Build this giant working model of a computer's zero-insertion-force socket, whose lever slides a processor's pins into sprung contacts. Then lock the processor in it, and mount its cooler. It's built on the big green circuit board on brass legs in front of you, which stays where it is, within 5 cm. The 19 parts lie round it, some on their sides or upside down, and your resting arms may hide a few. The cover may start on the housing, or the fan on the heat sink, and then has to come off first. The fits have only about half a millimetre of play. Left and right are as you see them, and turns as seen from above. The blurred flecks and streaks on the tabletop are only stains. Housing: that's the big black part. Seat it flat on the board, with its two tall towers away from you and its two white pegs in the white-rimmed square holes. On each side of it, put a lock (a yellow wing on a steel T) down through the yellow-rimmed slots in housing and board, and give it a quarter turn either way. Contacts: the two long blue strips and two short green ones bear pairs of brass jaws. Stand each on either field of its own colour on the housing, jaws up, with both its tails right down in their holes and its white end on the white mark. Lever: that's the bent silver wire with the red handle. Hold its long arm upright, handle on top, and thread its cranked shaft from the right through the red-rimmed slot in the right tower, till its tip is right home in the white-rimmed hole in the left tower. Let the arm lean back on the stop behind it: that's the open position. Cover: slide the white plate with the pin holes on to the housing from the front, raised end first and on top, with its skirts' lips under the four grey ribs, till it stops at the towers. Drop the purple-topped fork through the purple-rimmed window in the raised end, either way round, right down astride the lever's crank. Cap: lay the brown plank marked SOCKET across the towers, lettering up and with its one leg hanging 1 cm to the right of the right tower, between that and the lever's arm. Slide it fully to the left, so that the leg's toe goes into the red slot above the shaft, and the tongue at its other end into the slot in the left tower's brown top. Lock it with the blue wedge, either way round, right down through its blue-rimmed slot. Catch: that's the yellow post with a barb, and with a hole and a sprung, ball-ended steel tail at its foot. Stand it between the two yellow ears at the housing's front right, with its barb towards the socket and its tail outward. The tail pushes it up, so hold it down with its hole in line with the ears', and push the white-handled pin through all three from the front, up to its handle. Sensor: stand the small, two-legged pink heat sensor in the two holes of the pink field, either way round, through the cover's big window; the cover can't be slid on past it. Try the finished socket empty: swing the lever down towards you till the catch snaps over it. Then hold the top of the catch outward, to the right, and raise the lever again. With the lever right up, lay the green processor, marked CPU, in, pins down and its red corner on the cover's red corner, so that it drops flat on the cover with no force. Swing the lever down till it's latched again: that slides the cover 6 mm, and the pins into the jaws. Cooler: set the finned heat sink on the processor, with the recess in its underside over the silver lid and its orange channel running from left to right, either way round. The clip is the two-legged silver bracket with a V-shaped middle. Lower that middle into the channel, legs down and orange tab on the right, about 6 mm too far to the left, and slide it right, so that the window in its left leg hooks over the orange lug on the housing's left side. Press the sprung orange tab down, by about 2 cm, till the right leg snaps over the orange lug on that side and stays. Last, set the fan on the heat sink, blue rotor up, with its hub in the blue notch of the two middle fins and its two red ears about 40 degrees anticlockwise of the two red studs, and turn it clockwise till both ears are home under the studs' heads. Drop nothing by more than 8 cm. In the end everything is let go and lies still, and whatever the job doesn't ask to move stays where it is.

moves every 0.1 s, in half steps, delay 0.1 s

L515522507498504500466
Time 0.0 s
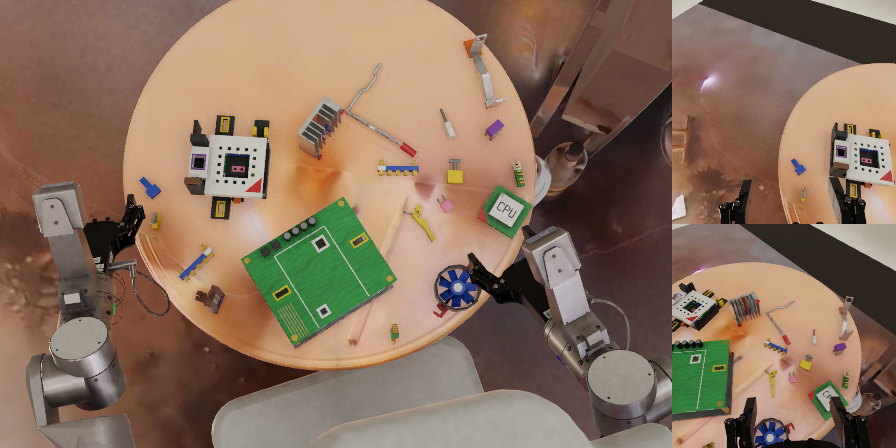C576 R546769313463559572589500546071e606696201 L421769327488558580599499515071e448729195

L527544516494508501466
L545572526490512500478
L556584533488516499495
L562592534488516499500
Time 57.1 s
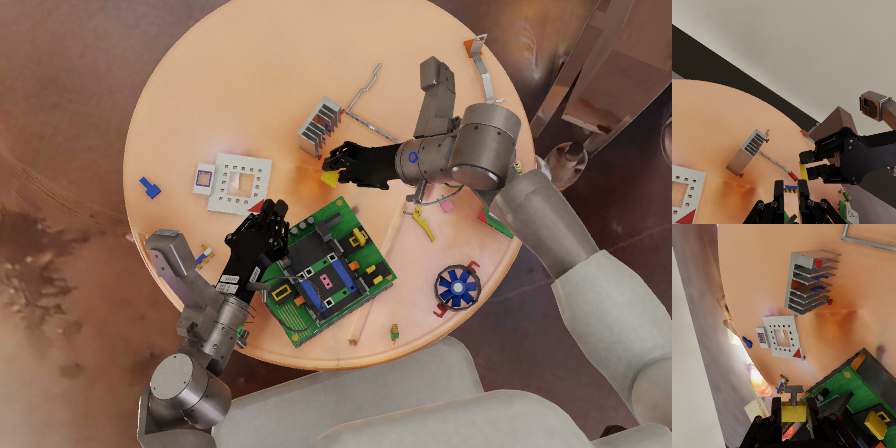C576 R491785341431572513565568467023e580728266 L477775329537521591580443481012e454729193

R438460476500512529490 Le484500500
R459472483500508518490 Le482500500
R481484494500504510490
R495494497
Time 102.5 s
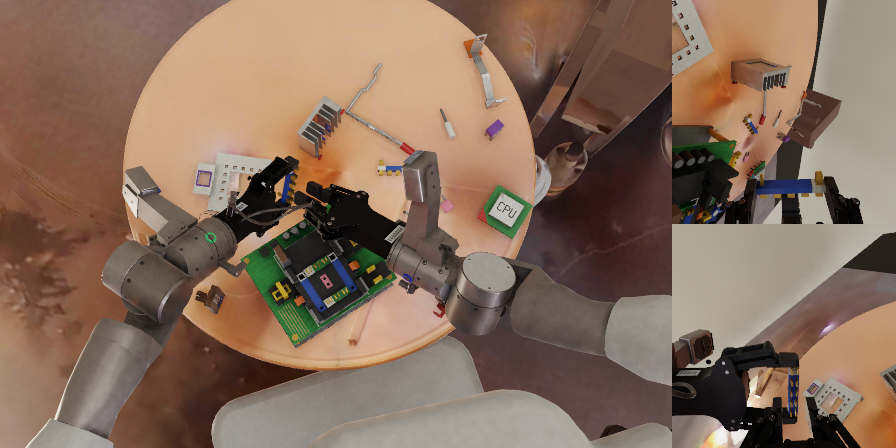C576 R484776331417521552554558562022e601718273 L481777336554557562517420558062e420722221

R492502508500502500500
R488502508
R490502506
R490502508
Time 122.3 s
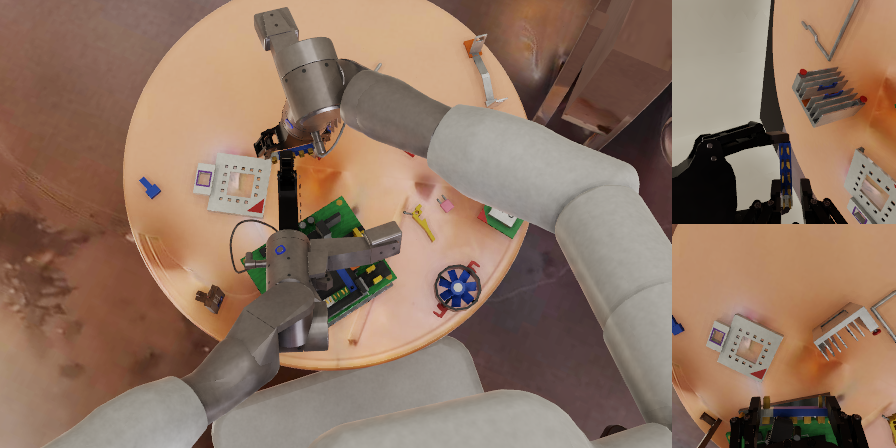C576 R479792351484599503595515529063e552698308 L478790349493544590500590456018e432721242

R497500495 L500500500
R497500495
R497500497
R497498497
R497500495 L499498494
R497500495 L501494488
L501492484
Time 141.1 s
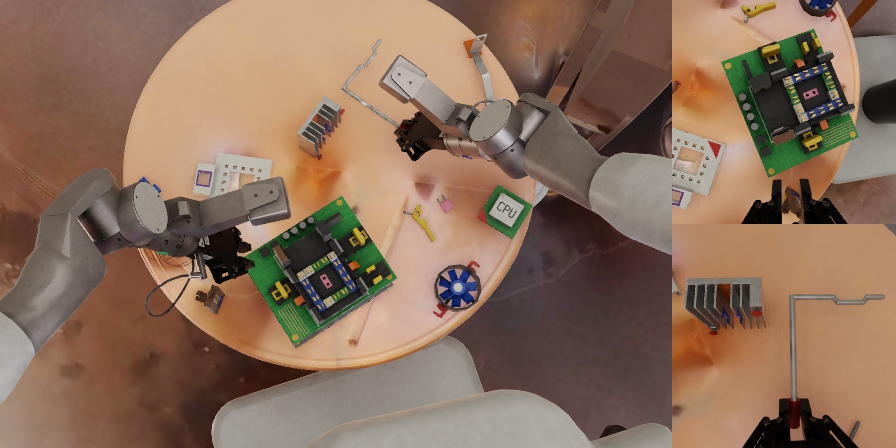C576 R518813368452580536559499581011e589705301 L467787314542591499524488404016e403689251

R470460508537520545490 L524498575490472508500e555522549
R463460484538520543490 L529498566490474506500
R445464459540498523490 L516502547492480507500
R439464452543480501490e491522477 L512498538495486505500
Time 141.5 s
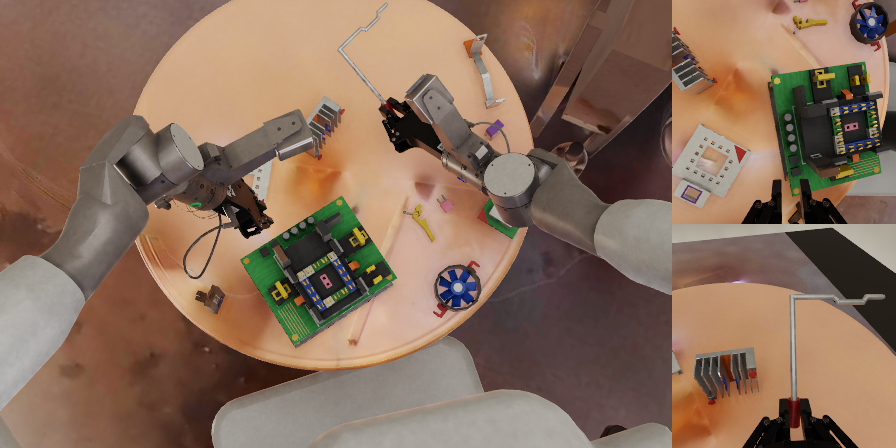C576 R511803371438548562569495573011e591711293 L473787328537593500543482411016e413693261

R454470465537468480490e506496501 L502498519497494503500
R468480477529464463490 L500498508
R479476491528464457490
R479470495528464457490
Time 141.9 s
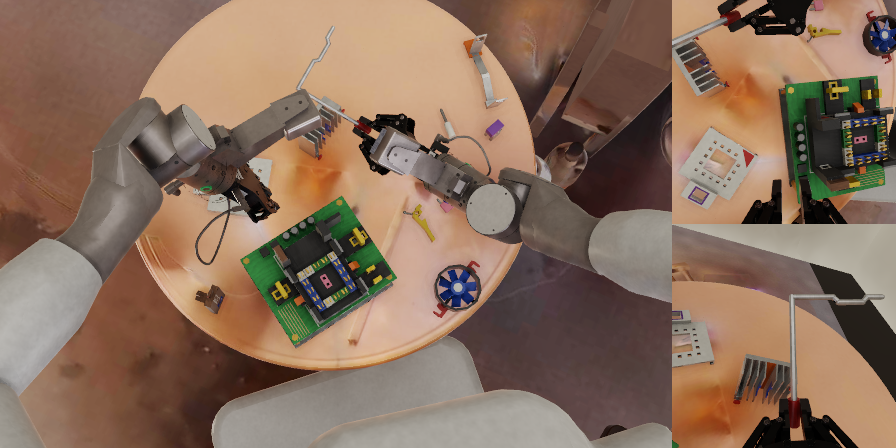C576 R502799363431544558546465582011e592710294 L474787331536593500547482414016e416693264

R476472489528462457490
R474472488528462457490
R472474479528462457490
R470472471528462457490
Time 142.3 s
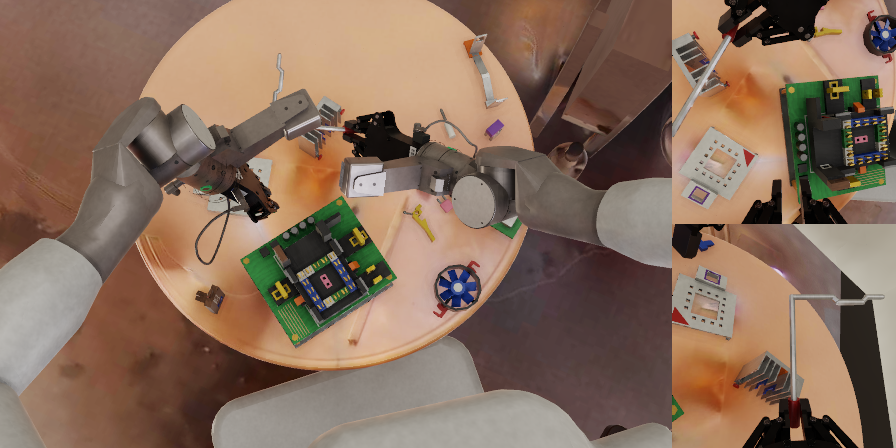C576 R498795359433556549508440580011e594702301 L473787331536593500547482414016e416693264

R466474460528460457490e497470524
R461472453528460457490e489474524
R461474446527462459490
R453472443527462459490
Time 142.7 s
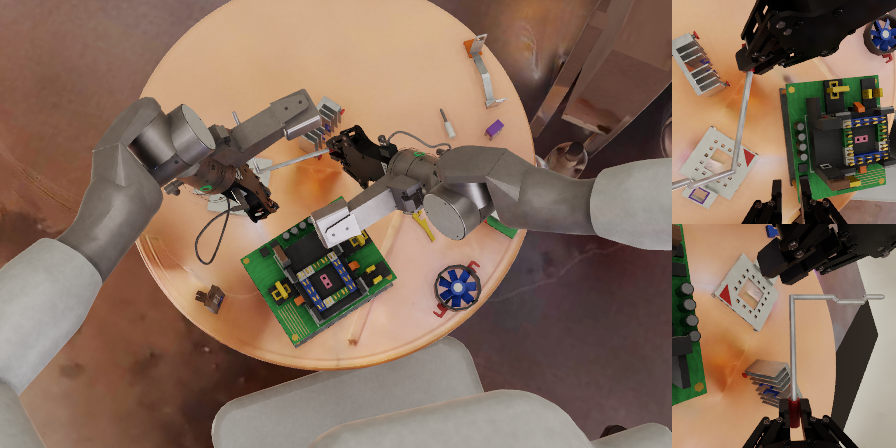C576 R492792351441568544465430562011e592696306 L473787331536593500547482414016e416693264

R457474445525464460490
R458474450522466466490
R469480464516474475490
R475484476512482482490
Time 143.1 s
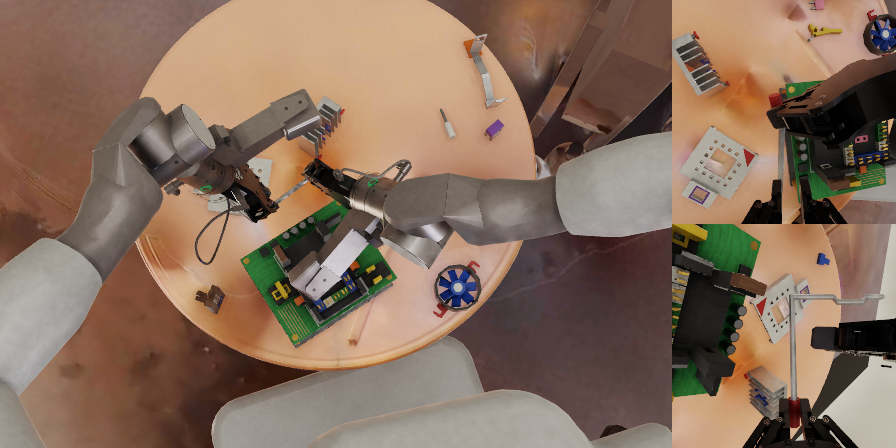C576 R485788340451576542434436539011e583690313 L473787331536593500547482414016e416693264

R488490491508492492490
R493494496
hold
hold
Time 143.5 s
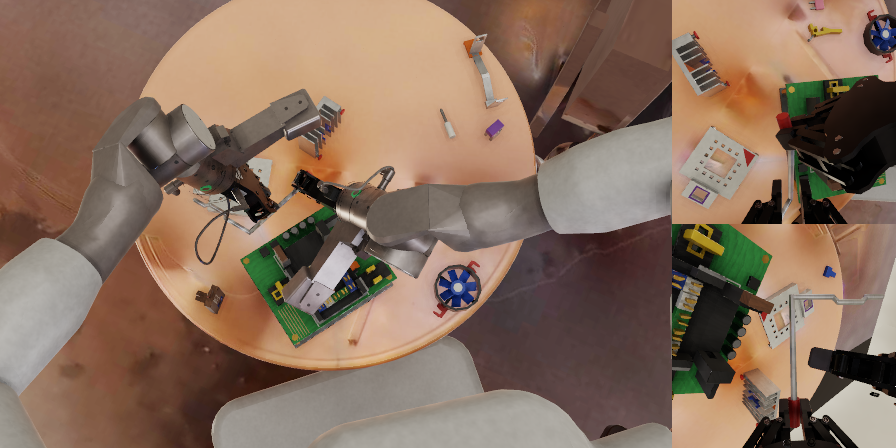C576 R483787337453577543428438532011e579688315 L473787332536593500547482414016e416693264

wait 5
L502506498
L502512498500498500500
L505512497
L505514497
L506514499
L504512499502498498500
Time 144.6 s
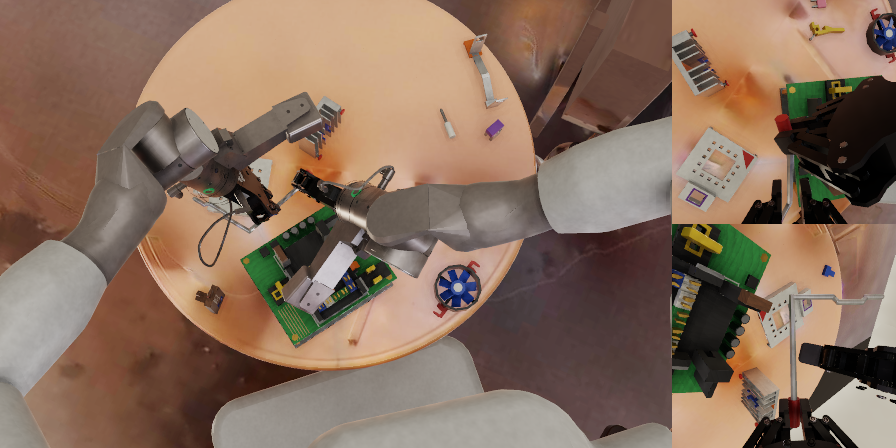C576 R483787338453577543428438532011e579688315 L474789331535594500548482414016e417694264

L506512499
L507514497
L507512497
L506512499
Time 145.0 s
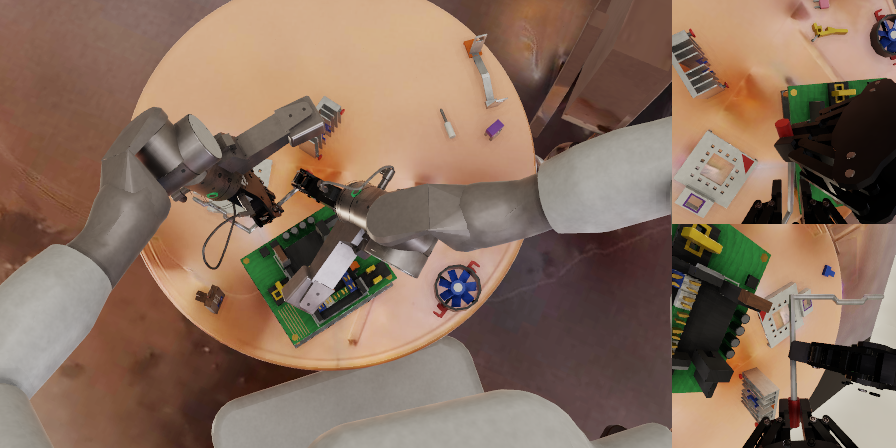C576 R483787338453577543428438532011e579688315 L475791331536593501548483414016e418695263

L506514499
L504512499
L505512497
L504512499
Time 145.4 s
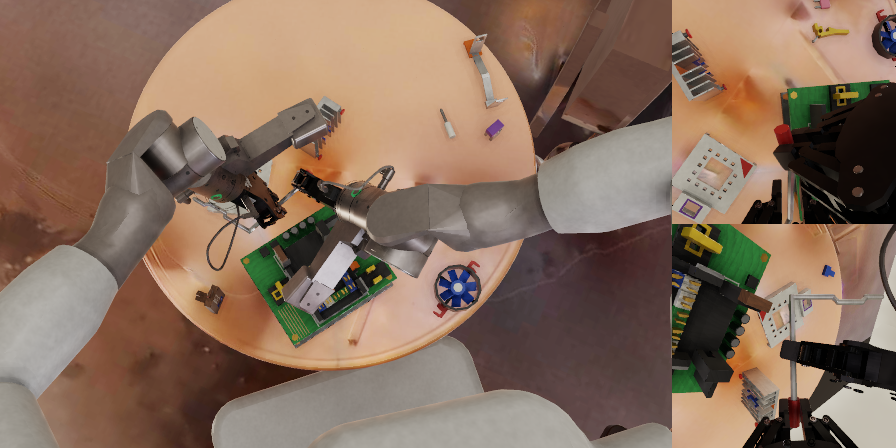C576 R483787338453577543428438532011e579688315 L476793331536593501548483414016e420696264

L504512499
L502510498
L502506498
hold
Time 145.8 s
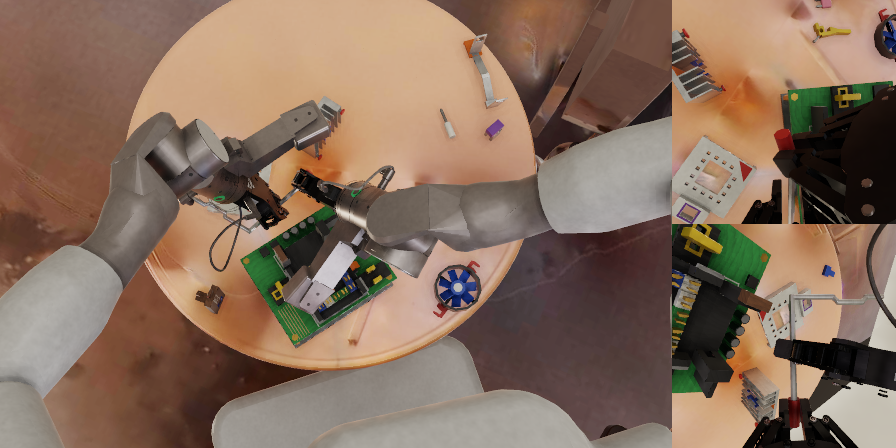C576 R483787338453577543428438532011e579688315 L476795331536593501548483414016e421697264

hold
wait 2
L500502498500500500484
L500502500500500500484
L500500500500500500493
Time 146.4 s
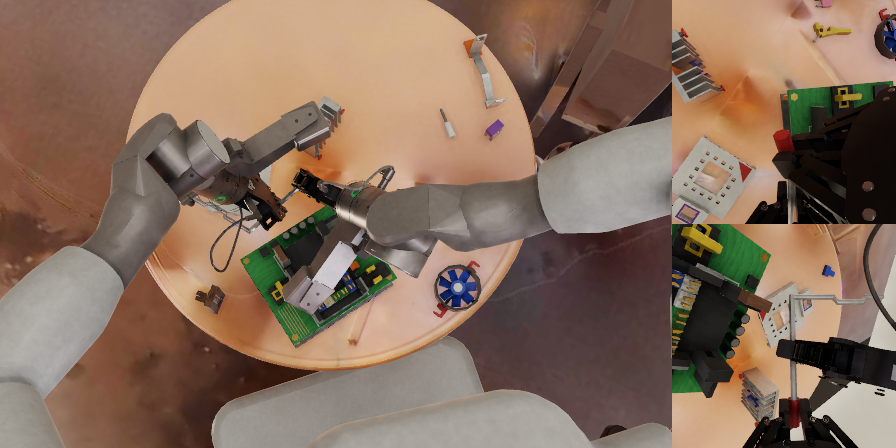C576 R483787338453577543428438532011e579688315 L476795331536593501548483414006e421697264

L500500500500500500495
L500500500500500500495
L500500500500500500495
R500500500500500500514
R500500500500500500507
R500500500500500500505
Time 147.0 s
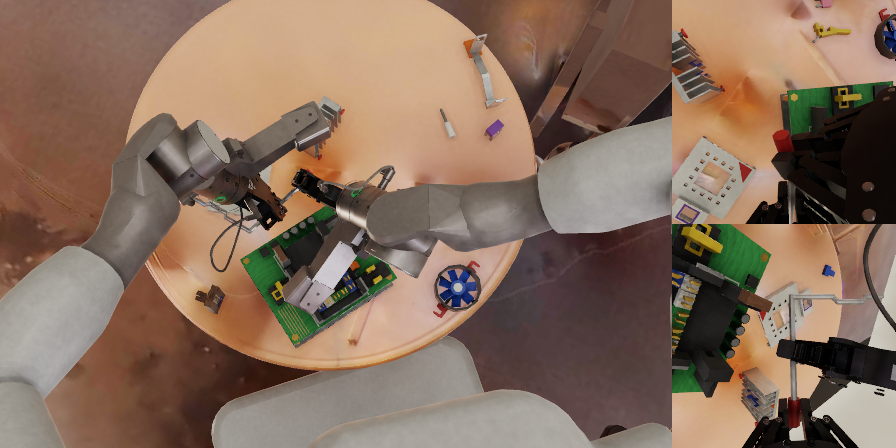C576 R483787338453577543428438532015e579688315 L476795331536593501548483414006e421697264

hold
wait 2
R502496498
R505490495
R511486494
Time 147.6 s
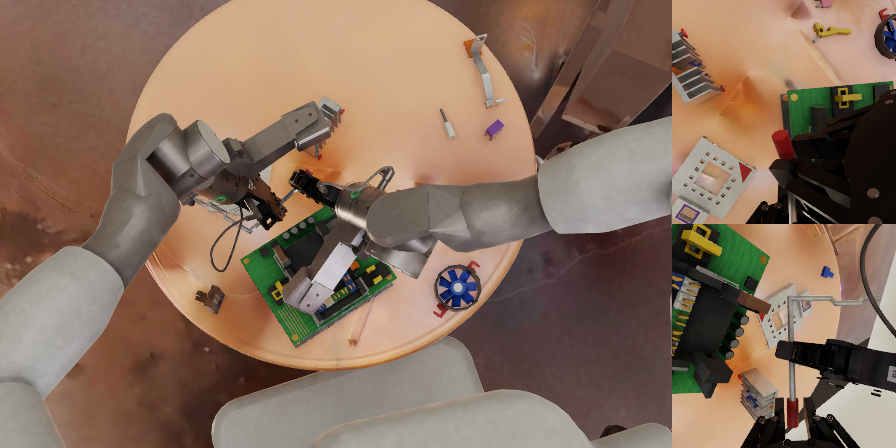C576 R482786337453577543428438532018e579688315 L476795331536593501548483414006e421697264

R514486493
R517482489
R519478488
R519480490
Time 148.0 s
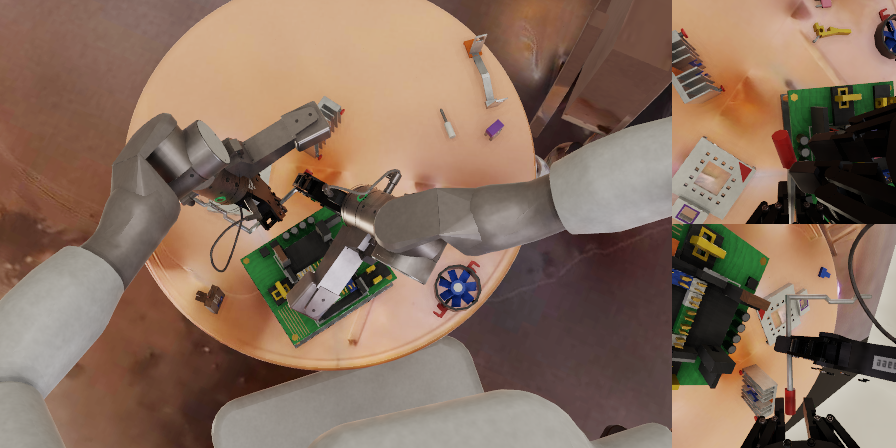C576 R485782335452577543428438532018e582686315 L476795331536593501548483414006e421697264

R514484493
R536510494491508512500 L514470503505496495495
R559534494482516525500 L529442508512490490495
R598566493472528535500 L552412516525482481495
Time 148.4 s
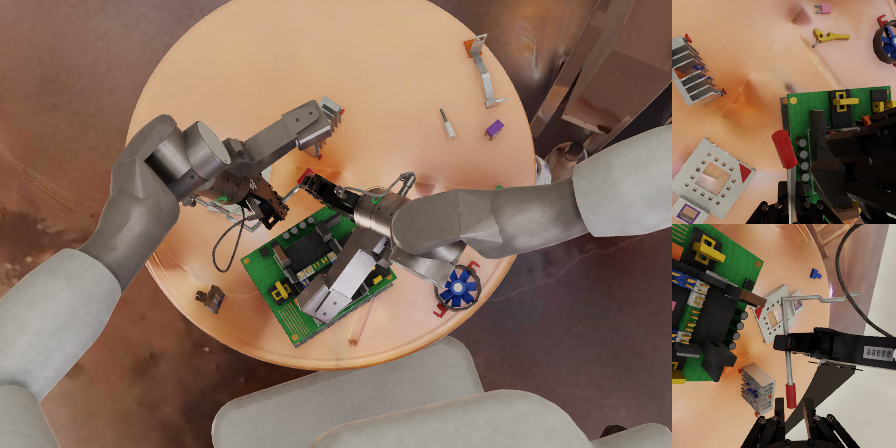C576 R488780333448575542434434536018e589685313 L478792332537593505550484415006e419698262

R613578490467534546500 L570398517534476475495
R631590490463536545500 L588428517540470468495
R636592489463536545500 L600462518545466463495
R622582494468532542500e539542435 L602492512543466462495
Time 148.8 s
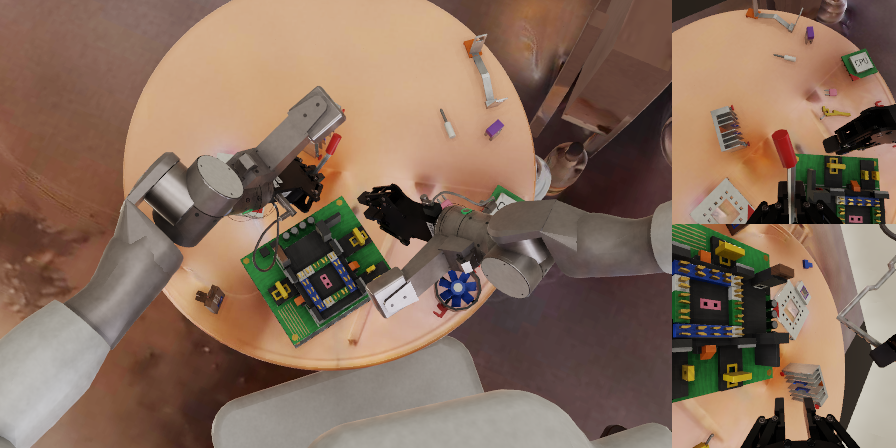C576 R507793331431562538469428562018e606693300 L492776339549579538564497423006e415706249

R613580490471528537500e519548443 L604500511543466462495
R586562492478522526500 L606516513545466463495e599584430
R561548491484516515500 L604534513543466462495e627576446
R525522497492508508500 L577550505527474469495
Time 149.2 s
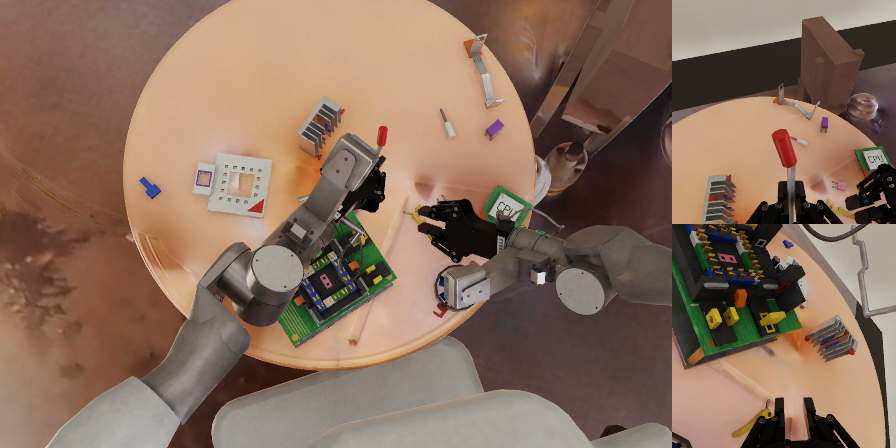C576 R526805330424551540499437578018e610700291 L512774345551544574581503442006e429722236

R511512498 L551554499516482481495
L525538506512488490495
L524530501506492493495
L500526498503496497495
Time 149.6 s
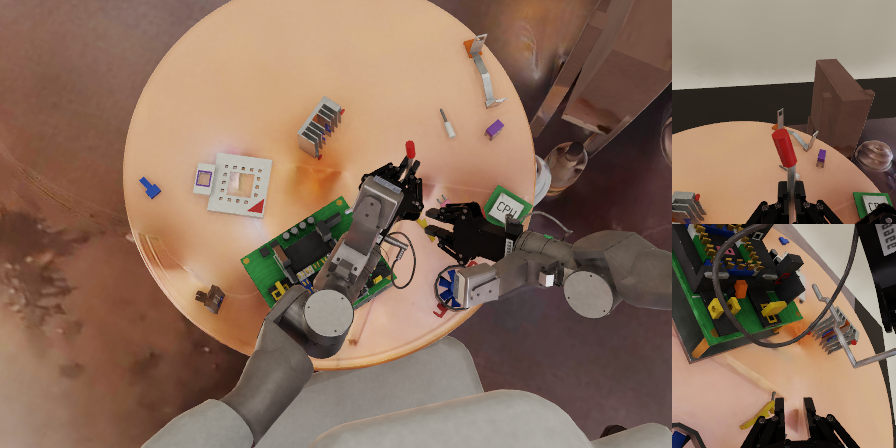C576 R528807329423550540501439579018e610702290 L522782346546526585588499452006e446728233

L484530490
L472534488
L472530490
L479522493
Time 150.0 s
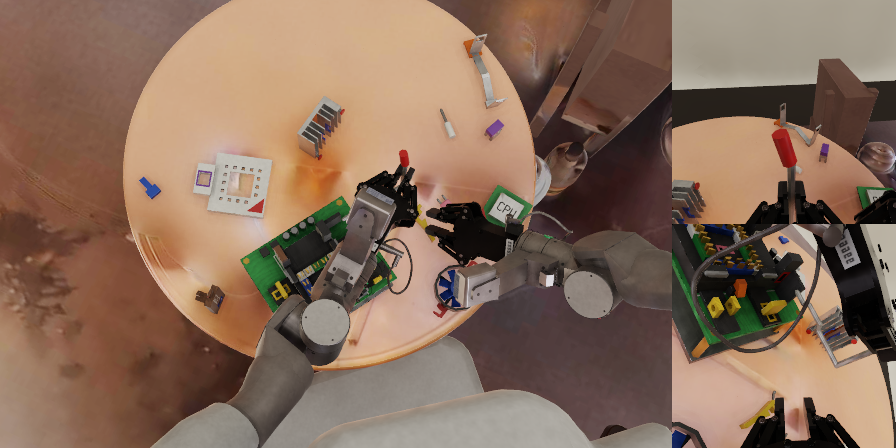C576 R528807330423550540502439579018e610702290 L520787344546525585588498453006e448729233

L483518494
L491510496
L494506499
hold
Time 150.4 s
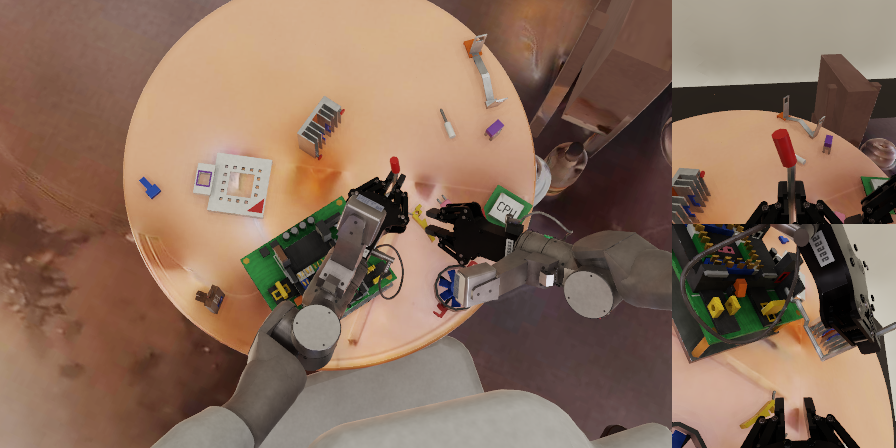C576 R528807330423550540502439579018e610702290 L518790343546525585588498453006e447729232

hold
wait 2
L496500501501494504495
L493502503505490507495
L498502498503494505495
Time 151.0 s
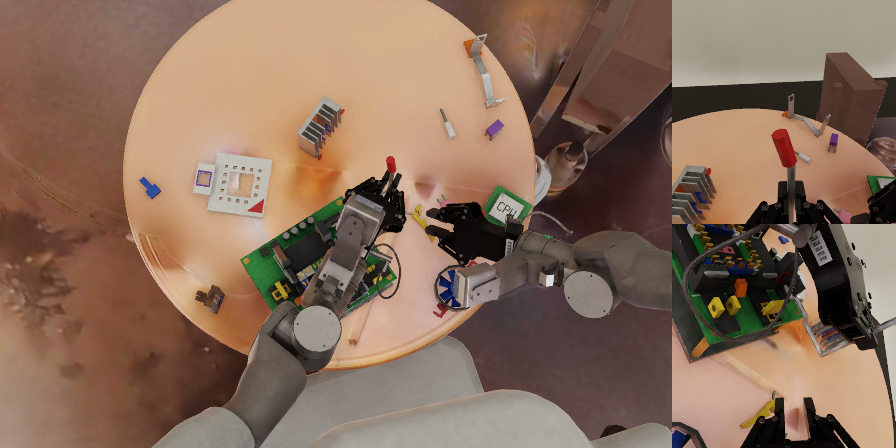C576 R528807330423550540502439579018e610702290 L516790344543525587590500456006e448729232

L497502493
L495500493
L495502495
L497502495
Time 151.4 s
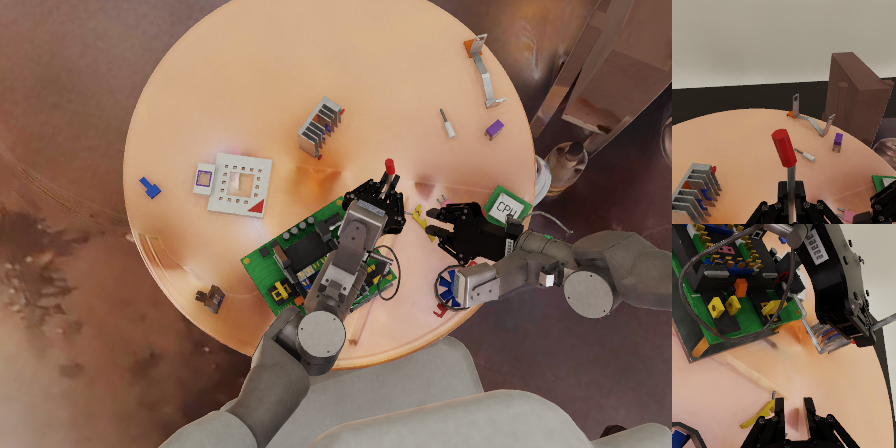C576 R528807330423550540502439579018e610702290 L515790343541525588590502457006e448729231

hold
hold
Le492498507
Le492498507
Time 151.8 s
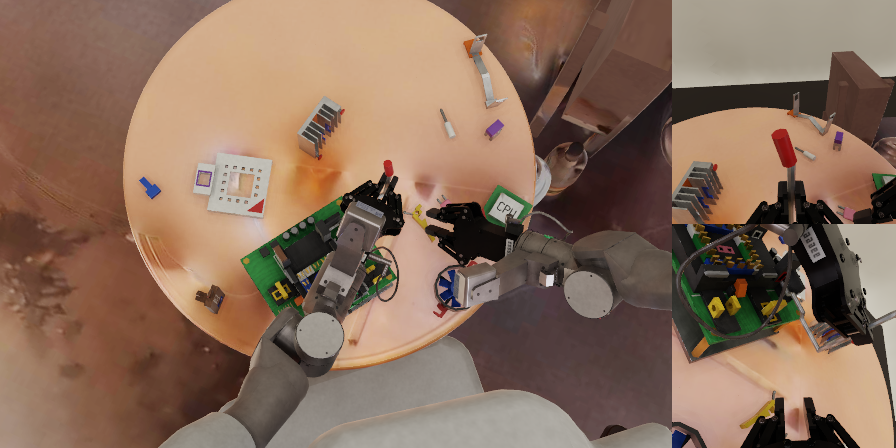C576 R528807330423550540502439579018e610702290 L515791342541525588590502457006e448729231

hold
L500496502
hold
hold
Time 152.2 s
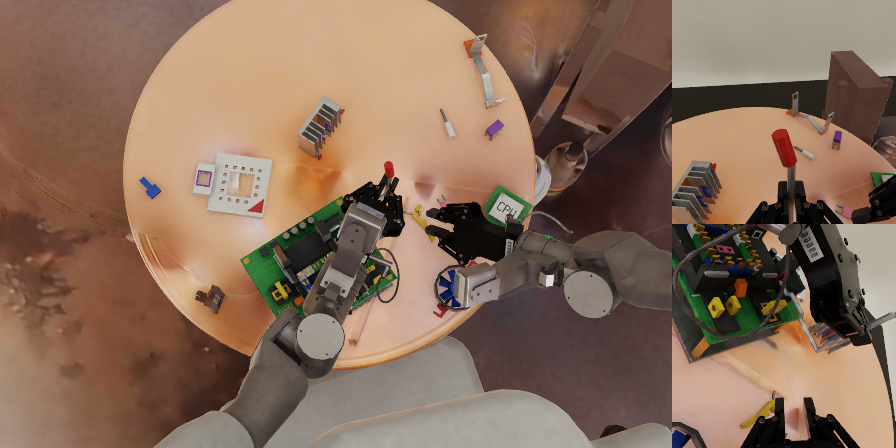C576 R528807330423550540502439579018e610702290 L515790342541525588590502457006e447729232

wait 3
L498500502
L496500499
L496500499
L497500497
L497500495
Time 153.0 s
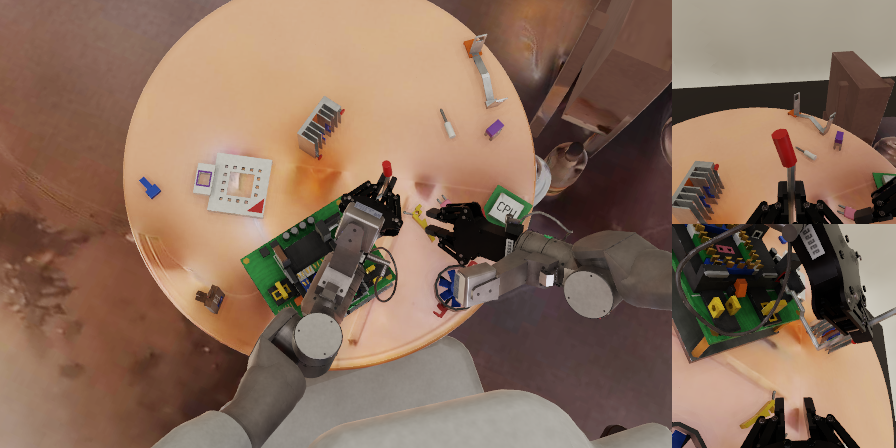C576 R528807330423550540502439579018e610702290 L514790342541525588590502457006e446729232

L495500495
L495502495
L495504495
L497504497
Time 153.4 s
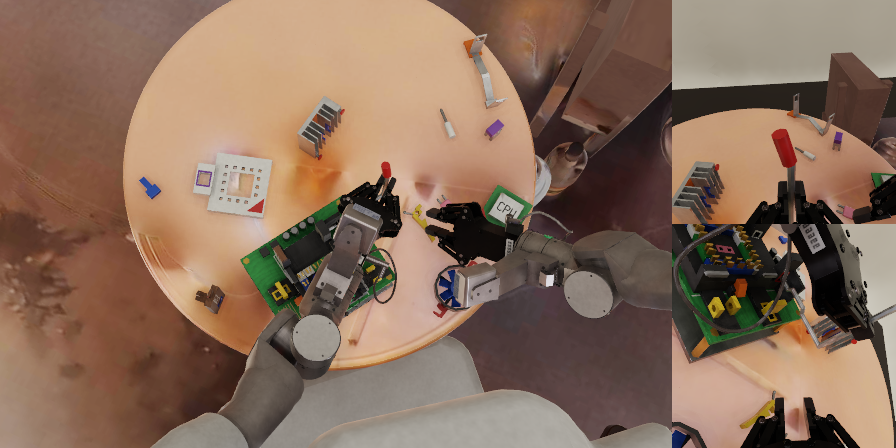C576 R528807330423550540502439579018e610702290 L514789342541525588590502457006e445729231

L497504497
L498504500
L498504500
hold
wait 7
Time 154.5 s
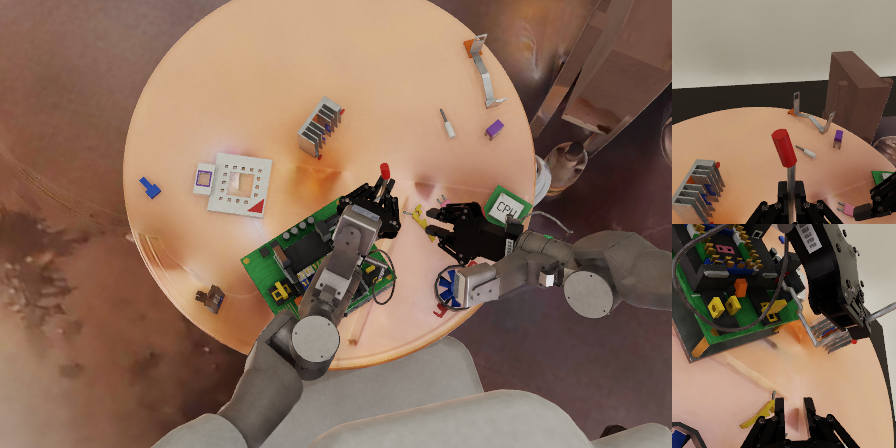C576 R528807330423550540502439579018e610702290 L514790342541525588590502457006e445729231

hold
L498500498500504500495
hold
L493500494
L487500493
L487500493
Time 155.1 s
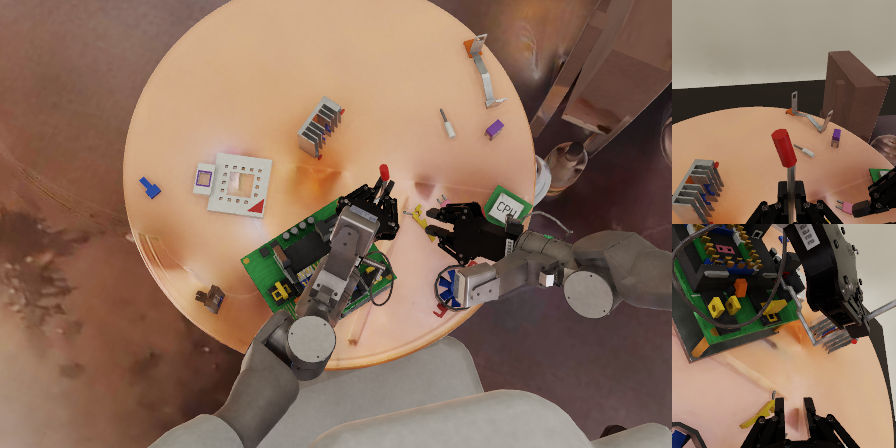C576 R528807330423550540502439579018e610702290 L513790341543525587590502456006e444729230

L490500492
L488500491
L490500492
L490500492
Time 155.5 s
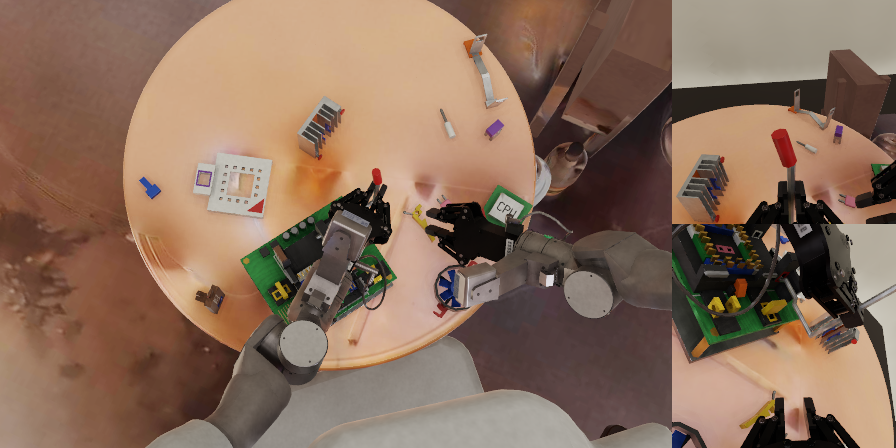C576 R528807330423550540502439579018e610702290 L511790339543525587590502456006e442729229

L488500491
L490500492
L490500492
L490500492
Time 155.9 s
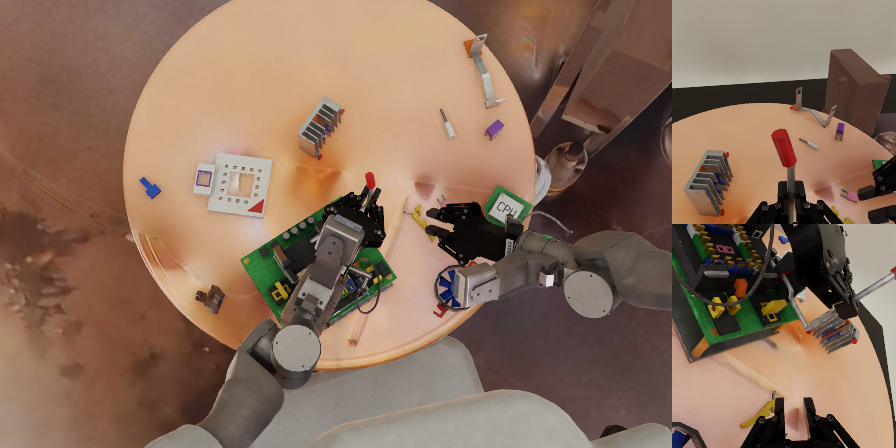C576 R528807330423550540502439579018e610702290 L509790338542525587590502456006e440728228

L490500492
L492498492
L490498492
L492498492
